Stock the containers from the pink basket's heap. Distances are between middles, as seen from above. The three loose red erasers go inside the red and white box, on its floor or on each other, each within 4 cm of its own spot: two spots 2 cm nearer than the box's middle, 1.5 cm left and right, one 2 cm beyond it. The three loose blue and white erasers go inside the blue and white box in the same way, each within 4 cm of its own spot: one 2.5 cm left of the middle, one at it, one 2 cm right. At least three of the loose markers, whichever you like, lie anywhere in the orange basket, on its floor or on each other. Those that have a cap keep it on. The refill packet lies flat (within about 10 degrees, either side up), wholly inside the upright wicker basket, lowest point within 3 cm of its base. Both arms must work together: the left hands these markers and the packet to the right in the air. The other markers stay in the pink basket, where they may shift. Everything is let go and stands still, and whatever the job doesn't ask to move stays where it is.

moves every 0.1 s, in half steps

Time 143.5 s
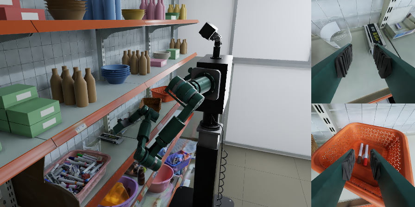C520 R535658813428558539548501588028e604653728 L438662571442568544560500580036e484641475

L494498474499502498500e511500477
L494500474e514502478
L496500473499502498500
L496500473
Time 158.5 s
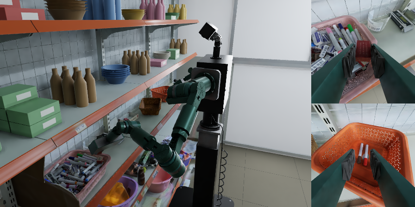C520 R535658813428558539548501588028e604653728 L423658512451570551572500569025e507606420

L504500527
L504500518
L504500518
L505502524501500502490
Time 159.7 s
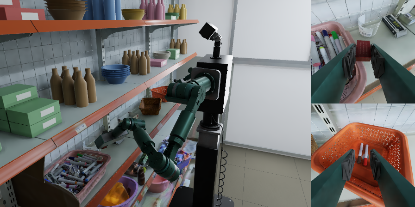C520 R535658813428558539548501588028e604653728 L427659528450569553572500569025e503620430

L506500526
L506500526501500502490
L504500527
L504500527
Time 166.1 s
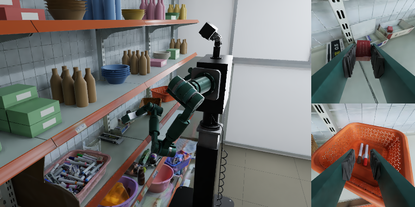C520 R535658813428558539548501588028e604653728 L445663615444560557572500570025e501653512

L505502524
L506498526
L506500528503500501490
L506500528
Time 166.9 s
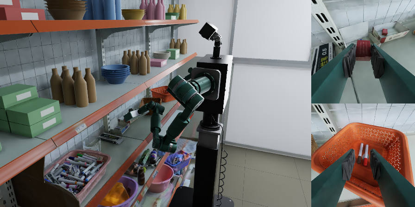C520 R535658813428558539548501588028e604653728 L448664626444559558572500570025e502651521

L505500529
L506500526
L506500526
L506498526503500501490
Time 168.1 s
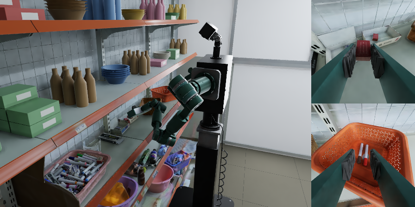C520 R535658813428558539548501588028e604653728 L452665644443557559572500569025e502646533

L506500526e480484514
L500500513
L501498513
L504500518503500501490
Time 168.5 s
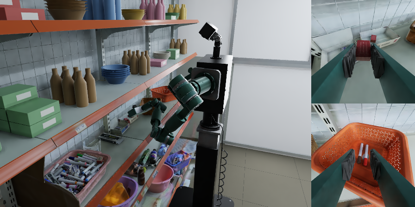C520 R535658813428558539548501588028e604653728 L452665647443556559572500569025e500644535

L505500520
L503500516e483486510
L503498516e478484510
L501498513
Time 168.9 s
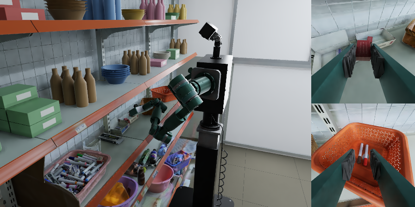C520 R535658813428558539548501588028e604653728 L453665651443556560572500569025e498642538

L501500511
L501500511
L503498512
L502500508e481488502
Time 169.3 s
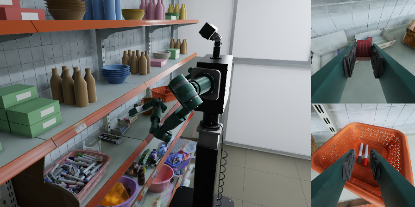C520 R535658813428558539548501588028e604653728 L454665653443556560572499569025e498641539

L501500506e477486502
L499498507
L502500508
L502500508
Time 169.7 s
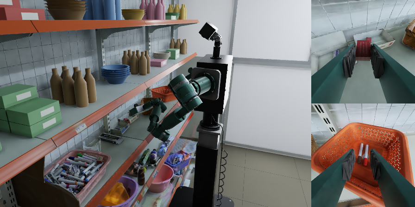C520 R535658813428558539548501588028e604653728 L454665654442556560572500569025e495639540

L502498508501500502490
L502498508e485488505
L502500508e482486504
L500500509
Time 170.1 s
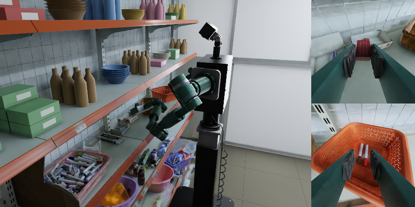C520 R535658813428558539548501588028e604653728 L454665657442555560572500569025e494637542

L500500509
L502500508
hold
Le490494498
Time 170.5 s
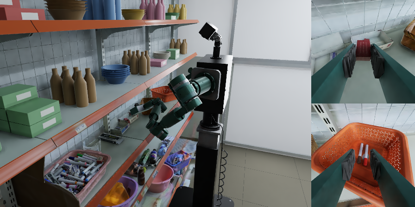C520 R535658813428558539548501588028e604653728 L455665658442555560572500569025e494636543

Le490496498
hold
hold
hold
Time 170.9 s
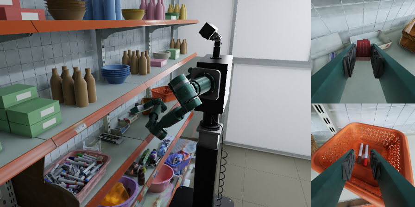C520 R535658813428558539548501588028e604653728 L455665658442555561572500569024e493635543

hold
L495502509504502498490
L490506520506504495490
L489506523506504493490
L491504524506504493490
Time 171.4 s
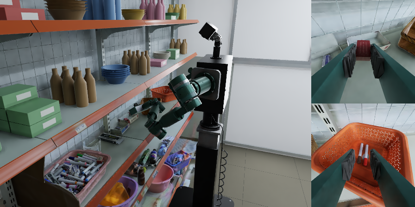C520 R535658813428558539548501588028e604653728 L453666662446555564574495567024e492634544

L489504525508506494490
L489506525508506494490e479484503
L492506526506504493490e479480507
L489504523504504494490
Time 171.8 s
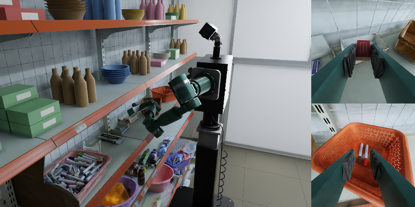C520 R535658813428558539548501588028e604653728 L450667667451554568576488564024e489631545

L490504522506504493490
L490508522506506493490
L489508525506506493490
L489508525506504493490
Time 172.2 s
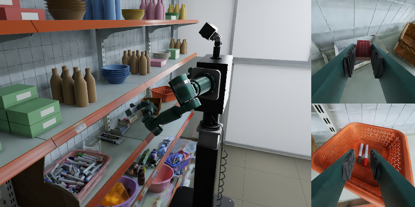C520 R535658813428558539548501588028e604653728 L448669672456554572577481561024e488629547

L493506523506504493490
L493510519504504494490
L492512517504504494490e493482512
L494510516505504496490e493482512
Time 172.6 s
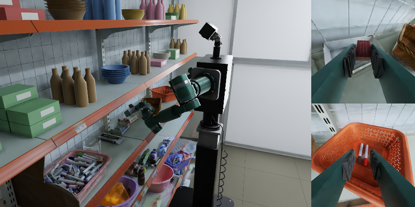C520 R535658813428558539548501588028e604653728 L447672676461553575578476557024e488626549

L493508514503504496490
L493508514
L495506513503502496490
L500504509
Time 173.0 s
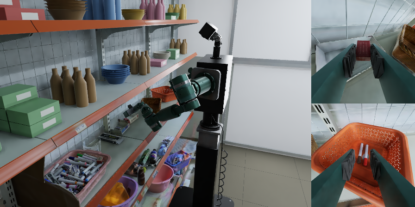C520 R535658813428558539548501588028e604653728 L445674679464553577578472556024e489624552

L498508505
L498508505
L500508504501502497490e496490506
L499508503e494490505
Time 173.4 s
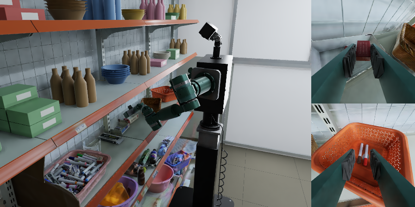C520 R535658813428558539548501588028e604653728 L446676680466553578579471555024e489623554

L497506504
L497506504
L499508503
L500506504501502497490
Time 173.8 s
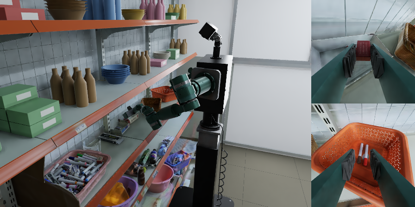C520 R535658813428558539548501588028e604653728 L444677680466553577579471555024e490623555

L499504503
L498504501
L501508502
L501508502
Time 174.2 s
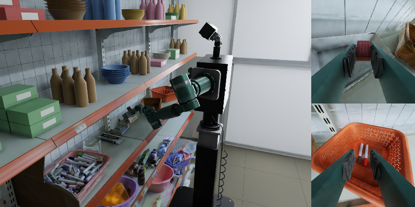C520 R535658813428558539548501588028e604653728 L444678680466553578579470554024e491622556

L500506500
L500508500
L500506500
L501500502500500500514e491494500
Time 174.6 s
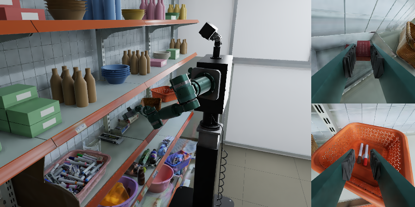C520 R535658813428558539548501588028e604653728 L444680681466553578579470554026e492622557

L500500500500500500512e490494498
L500500500501500502508
hold
hold
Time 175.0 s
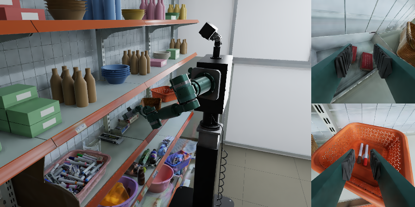C520 R535658813428558539548501588028e604653728 L444680681466553578579471554036e492622557

hold
hold
hold
hold
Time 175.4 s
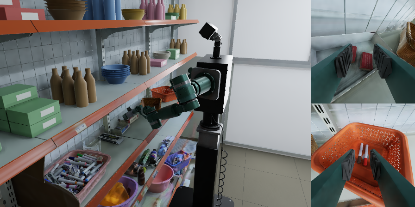C520 R535658813428558539548501588028e604653728 L444679681466552578579471554036e492622556

hold
L500486500505500502500
L499476498511500504500
L503476492511498508500
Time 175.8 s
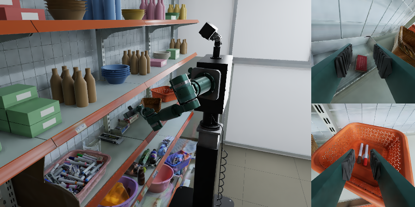C520 R535658813428558539548501588028e604653728 L445675681465547581580469552036e491625553

L504480485507498510500
L503482483507498510500
L501486484506496508500
L504492480502496508500
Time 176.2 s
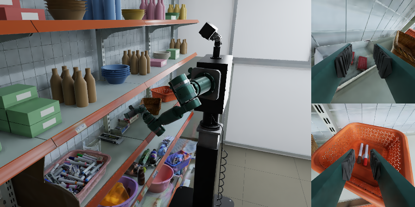C520 R535658813428558539548501588028e604653728 L446672678461541582581472552036e491631547

L507490477502496508500e490516474
L506492475500494509500
L505492473499494512500
L508492474500494509500
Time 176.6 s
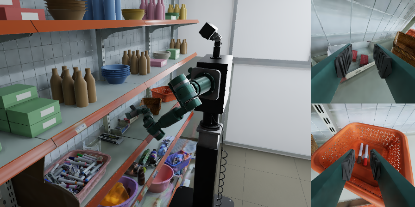C520 R535658813428558539548501588028e604653728 L448669673455537581580477555036e491635541

L511492477502496508500
L508492474502494508500
L504496480501496506500
L505498482499496507500
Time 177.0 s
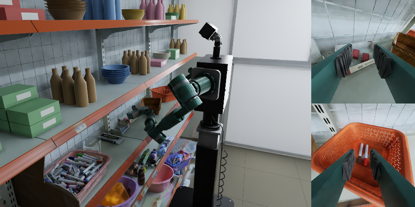C520 R535658813428558539548501588028e604653728 L450668668450534580579481558036e492638537

L504494476497494508500
L508494474497494508500e497506484
L508496474497494508500
L507496472497494508500
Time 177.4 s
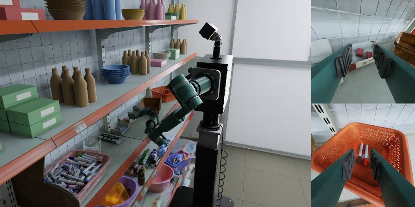C520 R535658813428558539548501588028e604653728 L451666663444532576577487562036e492640534

L507496472497494508500
L508496474497494508500
L507498481498496505500
L502498481498496505500
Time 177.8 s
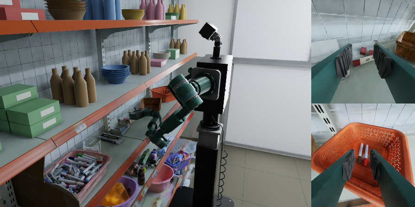C520 R535658813428558539548501588028e604653728 L453665658440531574576492565036e493643531

L502496475498496505500
L501498473497496504500
L500498471497494504500
L502498471498494505500
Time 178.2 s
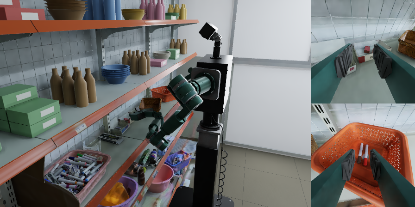C520 R535658813428558539548501588028e604653728 L453665652436530571574495568036e494644528

L500498471498496505500
L500498471497496504500
L498498472
L494498474498496501500
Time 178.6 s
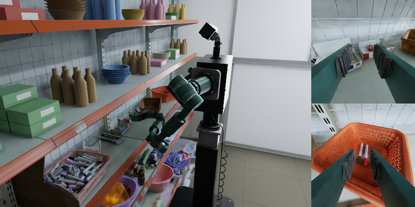C520 R535658813428558539548501588028e604653728 L453664646434530569572498569036e494646524

L491500471
L494500472498496501500
L493500470
L494498472
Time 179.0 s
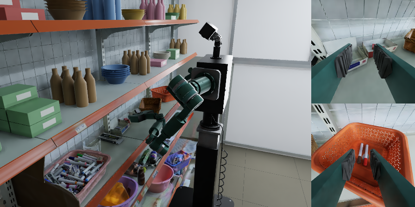C520 R535658813428558539548501588028e604653728 L452664641433530568571499571036e494647520

L493500470498496501500
L495500480
L494500483
L491498476
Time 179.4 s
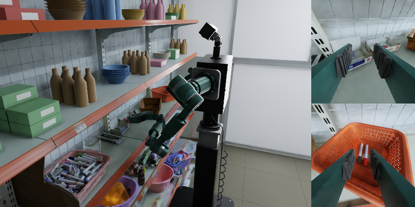C520 R535658813428558539548501588028e604653728 L451664636432530566570499572036e494648516

L491500471500496500500
L492500473e510510480
L494500472
L494500472499498498500
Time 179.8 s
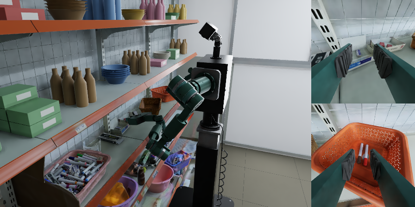C520 R535658813428558539548501588028e604653728 L449664630430531565568499574036e494650511

L492500473
L493500481
L493500479498496501500
L493500475
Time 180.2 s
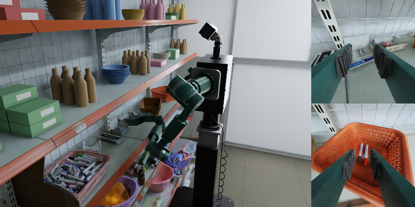C520 R535658813428558539548501588028e604653728 L448664625429531564567499574036e494650507

L494500472
L491500471499498498500
L491500471
L492500473500496500500
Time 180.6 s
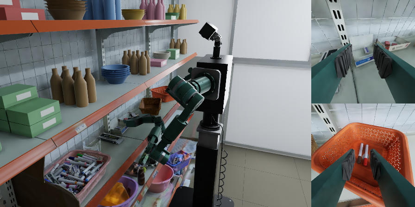C520 R535658813428558539548501588028e604653728 L446663619429532563566499575036e493650502

L492500473
L495500480
L493500479497498499500
L493500475
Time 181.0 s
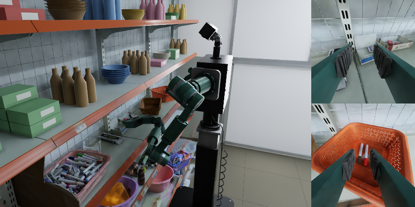C520 R535658813428558539548501588028e604653728 L445663614428532562565499576036e493650499

L491500471500496500500e510506478
L491500471e512506479
L494500472
L492500473499498498500
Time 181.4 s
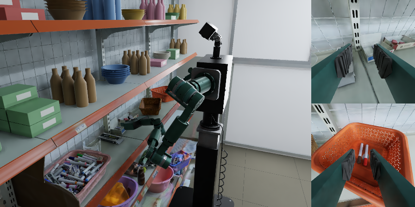C520 R535658813428558539548501588028e604653728 L443663608427533560563499578036e494651494

L492500473
L495500480498498501500
L494500478
L493498475499498498500
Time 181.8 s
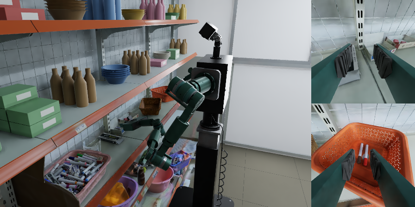C520 R535658813428558539548501588028e604653728 L442663604427533559563499578036e494650490

L492500473
L492500473500496500500
L491500471e511502482
L494498472499498498500
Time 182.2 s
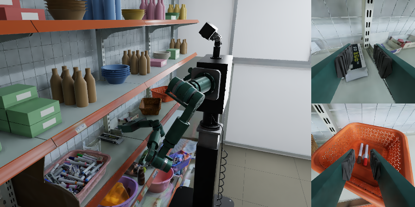C520 R535658813428558539548501588028e604653728 L440663597425534557560499580036e495650485

L494500472
L493500481500498500500
L493500481
L494500474500496500500
